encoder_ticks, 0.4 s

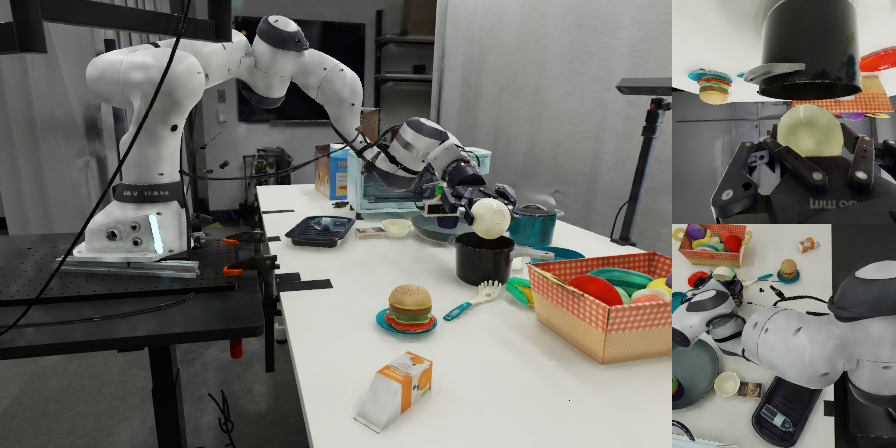R joints 49 72 -60 -95 -12 129 114, 644 -188 131, -6 -92 -39, 100 -7 0, 81. Camera 155 -952 348, 22 94 -25, 97 -22 0
2610,2872,1369,964,1909,3513,3342,81

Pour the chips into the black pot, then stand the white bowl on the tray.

2611,2864,1371,959,1909,3513,3338,42
